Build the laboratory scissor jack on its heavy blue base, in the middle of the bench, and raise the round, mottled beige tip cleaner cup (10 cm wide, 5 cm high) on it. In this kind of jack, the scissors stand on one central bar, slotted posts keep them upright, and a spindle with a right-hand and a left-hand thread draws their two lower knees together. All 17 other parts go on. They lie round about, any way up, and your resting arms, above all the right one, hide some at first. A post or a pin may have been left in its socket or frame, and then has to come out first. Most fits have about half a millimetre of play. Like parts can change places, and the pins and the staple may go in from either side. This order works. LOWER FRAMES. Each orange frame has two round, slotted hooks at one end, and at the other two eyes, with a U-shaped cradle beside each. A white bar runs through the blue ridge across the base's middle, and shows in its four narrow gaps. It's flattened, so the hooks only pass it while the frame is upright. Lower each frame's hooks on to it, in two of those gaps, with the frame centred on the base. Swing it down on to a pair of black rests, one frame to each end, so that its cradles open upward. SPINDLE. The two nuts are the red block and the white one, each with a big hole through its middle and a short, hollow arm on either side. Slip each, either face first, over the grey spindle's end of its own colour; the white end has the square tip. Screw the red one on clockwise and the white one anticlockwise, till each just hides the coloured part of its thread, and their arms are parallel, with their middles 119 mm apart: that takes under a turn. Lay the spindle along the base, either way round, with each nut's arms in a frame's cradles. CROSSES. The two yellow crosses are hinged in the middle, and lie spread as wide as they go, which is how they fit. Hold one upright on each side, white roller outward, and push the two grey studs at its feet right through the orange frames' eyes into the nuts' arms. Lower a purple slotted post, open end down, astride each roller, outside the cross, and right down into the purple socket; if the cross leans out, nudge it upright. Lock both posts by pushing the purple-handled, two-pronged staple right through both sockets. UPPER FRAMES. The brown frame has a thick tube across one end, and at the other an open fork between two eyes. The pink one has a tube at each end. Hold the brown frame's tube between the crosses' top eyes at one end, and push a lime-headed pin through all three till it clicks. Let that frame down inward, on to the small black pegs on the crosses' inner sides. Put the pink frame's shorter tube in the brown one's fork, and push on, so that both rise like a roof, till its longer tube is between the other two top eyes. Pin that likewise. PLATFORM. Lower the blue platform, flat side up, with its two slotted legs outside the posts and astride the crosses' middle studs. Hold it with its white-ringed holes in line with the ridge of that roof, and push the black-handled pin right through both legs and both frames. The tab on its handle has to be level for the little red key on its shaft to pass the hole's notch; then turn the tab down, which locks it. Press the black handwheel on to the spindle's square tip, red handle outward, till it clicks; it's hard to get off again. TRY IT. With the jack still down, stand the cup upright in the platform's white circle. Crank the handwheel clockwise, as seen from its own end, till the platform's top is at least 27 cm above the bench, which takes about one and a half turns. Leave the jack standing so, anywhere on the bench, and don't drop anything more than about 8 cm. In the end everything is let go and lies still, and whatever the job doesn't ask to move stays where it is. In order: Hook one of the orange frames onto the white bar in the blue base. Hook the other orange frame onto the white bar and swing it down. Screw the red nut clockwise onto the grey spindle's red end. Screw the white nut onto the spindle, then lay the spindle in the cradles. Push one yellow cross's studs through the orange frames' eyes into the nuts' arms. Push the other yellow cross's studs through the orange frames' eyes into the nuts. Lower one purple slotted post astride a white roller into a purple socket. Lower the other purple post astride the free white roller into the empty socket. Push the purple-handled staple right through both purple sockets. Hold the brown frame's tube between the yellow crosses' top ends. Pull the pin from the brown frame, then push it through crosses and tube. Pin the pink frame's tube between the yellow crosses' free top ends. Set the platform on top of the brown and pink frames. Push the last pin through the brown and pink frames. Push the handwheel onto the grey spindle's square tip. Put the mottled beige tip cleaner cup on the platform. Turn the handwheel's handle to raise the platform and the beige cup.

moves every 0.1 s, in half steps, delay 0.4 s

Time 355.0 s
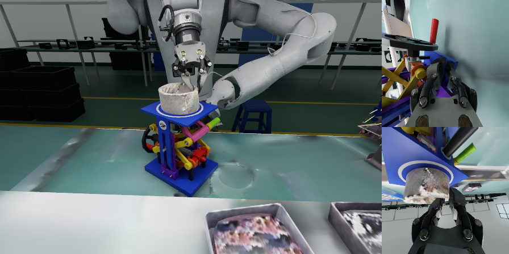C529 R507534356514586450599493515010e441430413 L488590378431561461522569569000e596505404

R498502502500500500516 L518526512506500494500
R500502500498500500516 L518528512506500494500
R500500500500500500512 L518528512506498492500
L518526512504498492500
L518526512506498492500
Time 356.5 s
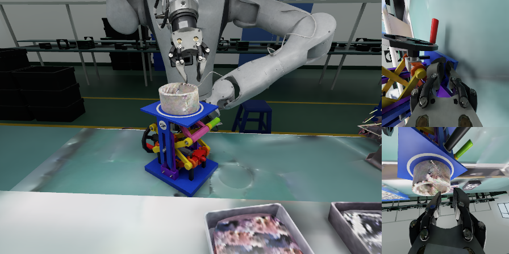C529 R504523359515586452599489511031e434426419 L488590378431561461522569569000e596505404

R472486512514520472500 L518526512506498494500
R474490512514520472500 L518526512506500494500
R474494514514520472500 L518528512506500492500
R474498514514520472500 L518528512504498492500
R474502514514520472500 L518526512504498492500
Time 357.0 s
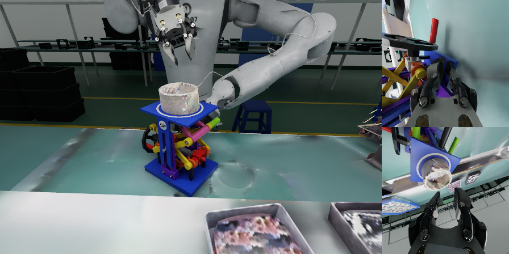C529 R498516363530586459593464491032e418425425 L488590378431561461522569569000e596505404

R474504514516520472500 L518526512506498494500
R474510514516520472500 L518526512506498494500
R474514512514520472500e434544509 L518528512506500494500
R474520516516520474500e434552509 L518528512506500494500
R476522516516520472500 L518526512506498492500
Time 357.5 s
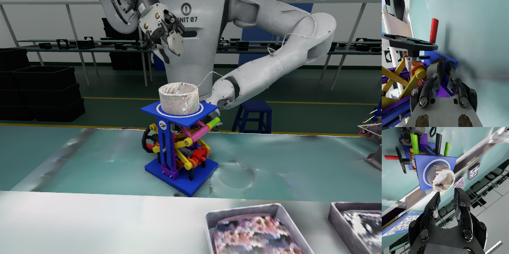C529 R492516366544582463577444469032e402431428 L488590378431561461522569569000e596505404

R476526516516520472500 L518526512506498492500
R474532516516520472500 L518528512506498492500
R474536516516520472500 L518528512506498494500
R474540516516520472500 L518526512506498494500
R476544516516520472500 L518526512506498494500
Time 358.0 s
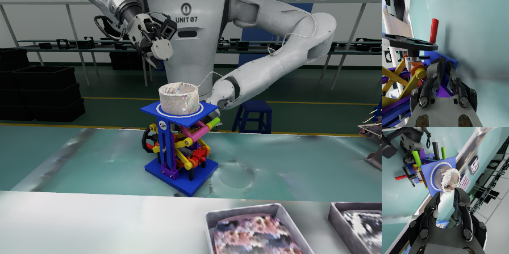C529 R486520369557573464553433449032e387443432 L488590378431561461522569569000e596505404

R476548518518522472500 L518528512506500492500
R476552518518522470500e456590534 L518528512506500492500
R474556516516520470500e458594540 L518526512506498494500
R476560516518520470500 L518526512506498494500
R476564516518520472500 L518528512506498494500
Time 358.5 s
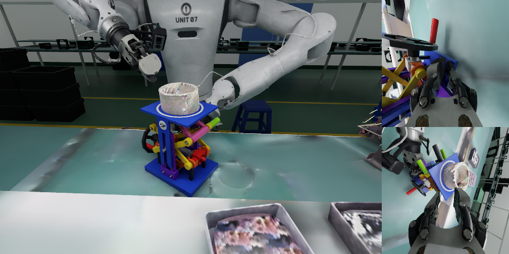C529 R479529373568562461524431432032e374460438 L488590378431561461522569569000e596505404

R474568516516520472500 L518528512506498494500
R474570516516520472500e490564536 L518526512506498492500
R484546510512514484500 L518526512506498492500
R484548510512512484500 L518528512506500494500
R482556510512516478500 L518528512506500494500
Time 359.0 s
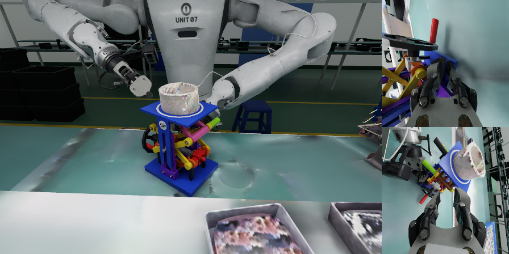C529 R473544376575548455494437422032e367478445 L488590378431561461522569569000e596505404

R480556510512512486500 L518526512506498492500
R484558514512510486500 L518526512506498492500
R482560510510514480500 L518528512506498492500
R484564516512510484500 L518528512506500492500
R486564516512510486500 L518526512506500492500
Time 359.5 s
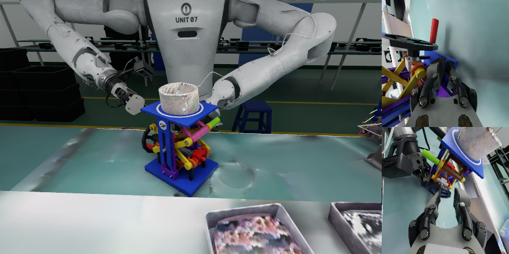C529 R468557378576540450473449418032e367485445 L488590378431561461522569569000e596505404

R484566510510512482500 L518526512506498494500
R484566514510510484500 L518526512506498494500
R492542512508504492500 L518528512506498494500
R496532508506504494500 L518528512506498494500
R496530502502506492500 L518526512506498494500
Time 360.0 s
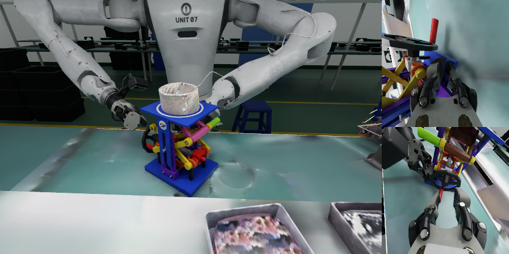C529 R463571379576531443455461420032e370488435 L488590378431561461523569569000e596505404

R494534504504504492500 L518526512506500492500
R496528504504504494500 L518528512506500492500
R498520502502504496500 L518526512506498494500
R500516502500502496500 L518526512506498494500
R500514500500502496500 L518528512506498494500
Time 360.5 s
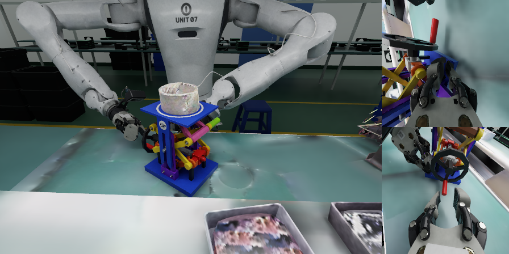C529 R461581381575528440448470420032e373495429 L488590378431561461522569569000e596505404

R498512500502502496500e502516504 L518528512506498494500
R498512500e500516506 L518526512506498494500
R496512500500502496500 L518526512506498492500
R500506500 L518528512506498492500
L518528512506498494500
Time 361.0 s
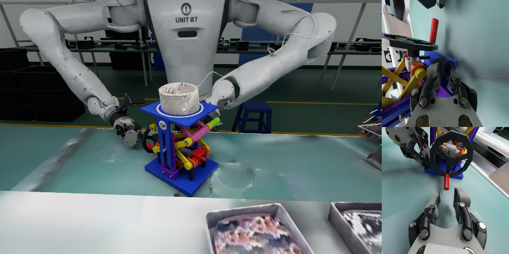C529 R460586382574527439445473421032e375499428 L488590378431561461522569569000e596505404

R502496496 L518526512506500494500
R502496496 L518526512506500494500
R502496496 L518528512504498492500
L518528512504498492500
L518526512506498492500
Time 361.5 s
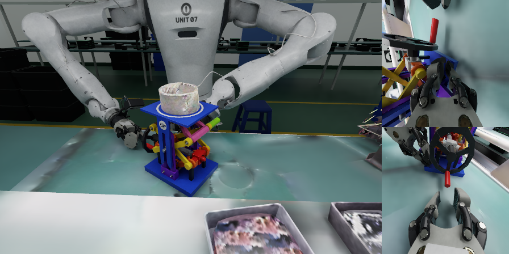C529 R460588382574526438444474422032e375501428 L488590378431561461522569569000e596505404

L518526512506500494500
L518526512506500494500
L518528512506498492500
L518528512506498492500
L518526512506498492500
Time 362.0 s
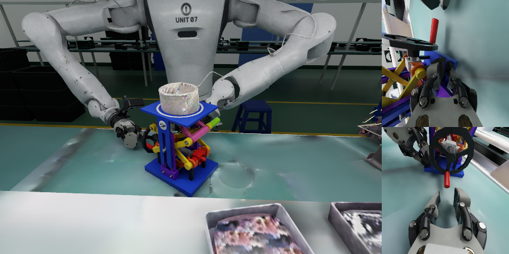C529 R460587382574526438444474422032e375501428 L488590378431561461522569569000e596505404

L518526512506500494500
L518526512506500494500
L518528512506498492500
L518528512506498492500
L518526512506498492500
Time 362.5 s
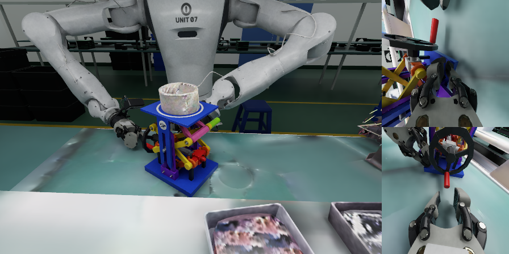C529 R460587382574526438444474422032e375501428 L488590378431561461522569569000e596505404

L518526512506498494500
L518528512506500494500
R514502490 L518528512506500492500
R524502480 L518526512506498492500
R526500480 L518526512504498492500
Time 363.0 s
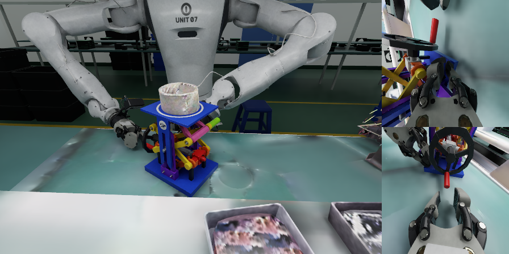C529 R460587382574526438444474422032e375502427 L488590378431561461522569569000e596505404

R520502486 L518528512506498492500
R516502490 L518526512506498494500
R514504492 L518526512506498494500
R512502492 L518528512506498494500
R512502492 L518528512506498494500
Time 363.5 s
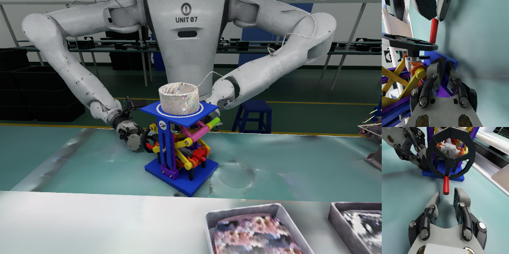C529 R465587378574525438444474422032e377503425 L488590378431561461522569569000e596505404

R510502492 L518526512506500494500
R506502496 L518526512506500494500
R504504498 L518528512506498492500
R504504498 L518528512506498492500
R502504498500500500468 L518526512506498492500
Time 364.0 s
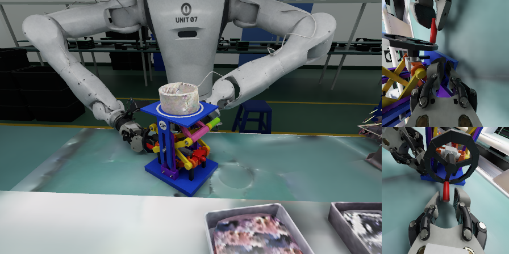C529 R468587375574525438444474422032e379504422 L488590378431561461522569569000e596505404

R500504500500500502468 L518526512506498492500
R500502502502500502482 L518528512506500494500
R500502502502500500485 L518528512506500494500
R500502502500500500485 L518526512506498492500
R498502502500500500485 L518526512504498492500
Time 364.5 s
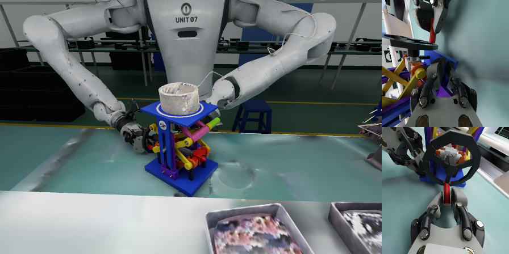C529 R469587375574525438444474422016e379504421 L488590378431561461522569569000e596505404

L518528512504498492500
L518528512506500494500
L518526512506500494500
L518526512506498492500
L518528512506498492500
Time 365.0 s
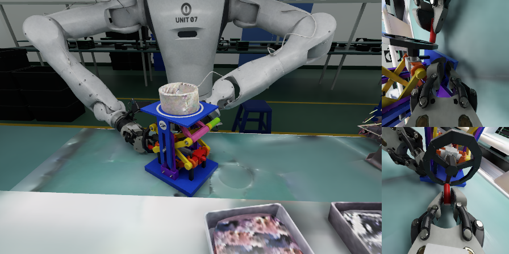C529 R469587375574526438444474421016e379504421 L488590378431561461522569569000e596505404

L518528512506498492500
L518526512506498494500
L518526512506500494500
R504498508 L518528512506500492500
R508496516 L518528512506498492500
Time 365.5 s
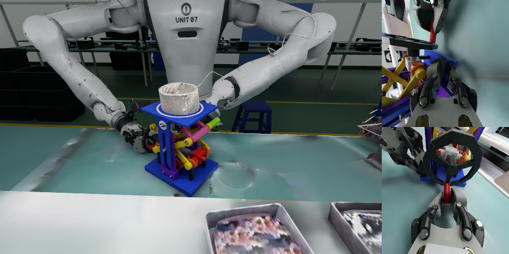C529 R469587375574526438444474421016e379504421 L488590378431561461522569569000e596505404

R516492526 L518526512506498492500
R520490528 L518526512506498494500
R520484528 L518528512506498494500
R520478528 L518528512506498494500
R520472526 L518526512506498492500
R518466522 L518526512506500492500
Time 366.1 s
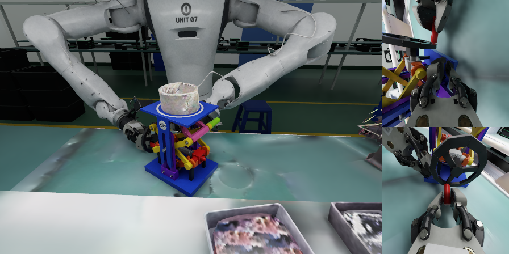C529 R471586379574526438444474422016e379504422 L488590378431561461522569569000e596505404

R514462516 L518526512506500494500
R510460512 L518526512506498494500
R506458506e480482526 L518528512506498492500
R504458500e478482530 L518528512504498492500
R498458494 L518526512506498494500
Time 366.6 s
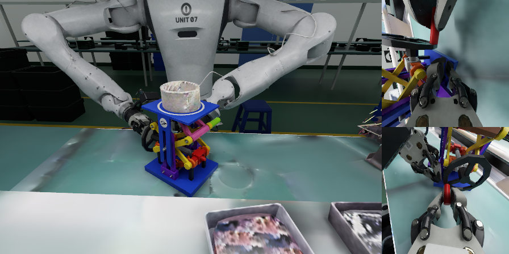C529 R475580384574526438444474421016e377502424 L488590378431561461523569569000e596505404

R496458490 L518526512506498494500
R490460484 L518528512506498494500
R486464480 L518528512506498494500
R482470474 L518526512506498494500
R482474470 L518526512506500492500
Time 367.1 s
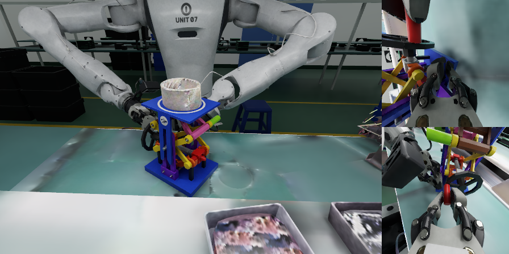C529 R475570385575526439444475421016e373497430 L488590378431561461522569569000e596505404

R478480468 L518528512506500492500
R476484464 L518526512506498494500
R474492460 L518526512506498494500
R472498458 L518528512506498494500
R472504460 L518528512506498494500
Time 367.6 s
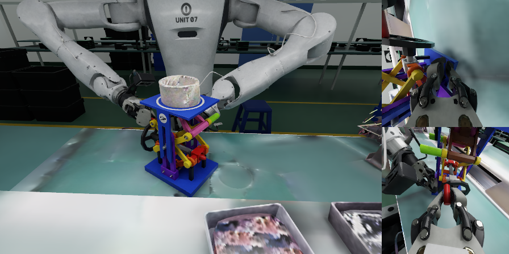C529 R472564380575526440445476420016e370492435 L488590378431561461523569569000e596505404

R476508464 L518526512506498494500
R480516470 L518526512506498492500
R482520472 L518528512506498492500
R486526478 L518528512506500494500
R488530482 L518526512506500494500
